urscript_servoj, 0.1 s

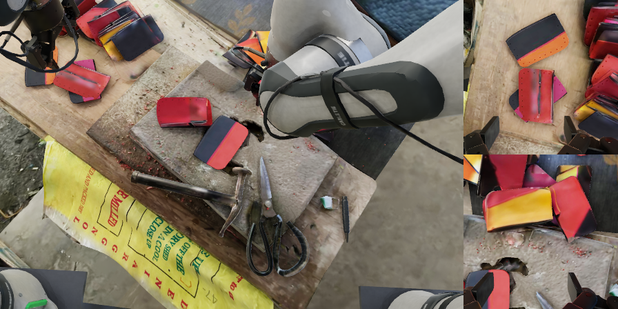R joints 12 6 24 -140 -6 144 67, 389 -103 126, -1 -3 -100, -45 -89 3, 89. L joints 2 8 -7 -137 1 146 -77, 502 344 125, 1 0 -100, 95 -32 1, 80. Camera -1 1 876, 37 -2 -93, 5 -100 4
servoj([0.2078, 0.1111, 0.4157, -2.4384, -0.0988, 2.5127, 1.1636]) # right
rq_move(2) # right
servoj([0.0429, 0.1482, -0.1189, -2.3916, 0.0191, 2.5437, -1.3482]) # left
rq_move(25) # left

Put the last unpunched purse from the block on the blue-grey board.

servoj([0.2612, 0.1134, 0.4527, -2.4611, -0.0820, 2.5578, 1.2512]) # right
rq_move(1) # right
servoj([0.0426, 0.1548, -0.1197, -2.3776, 0.0200, 2.5295, -1.3501]) # left
rq_move(24) # left
